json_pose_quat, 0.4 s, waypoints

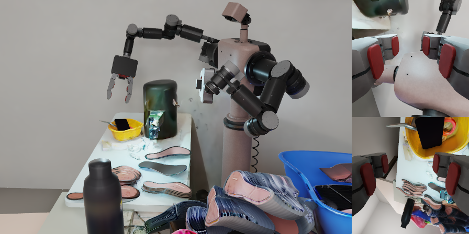R 565 -455 242, 32 41 -85, -94 19 -27, 93. L 250 81 447, -33 -92 -21, -15 -17 97, 53. Camera 945 1617 889, -32 -88 -34, -94 34 0
{"right": {"position": [0.565, -0.455, 0.242], "rotation": [0.269, -0.633, 0.724, 0.051], "gripper": 0.093}, "left": {"position": [0.250, 0.081, 0.447], "rotation": [0.622, 0.761, -0.166, -0.080], "gripper": 0.053}}

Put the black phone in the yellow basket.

{"right": {"position": [0.564, -0.455, 0.239], "rotation": [0.266, -0.632, 0.726, 0.052], "gripper": 0.092}, "left": {"position": [0.250, 0.081, 0.448], "gripper": 0.050}}
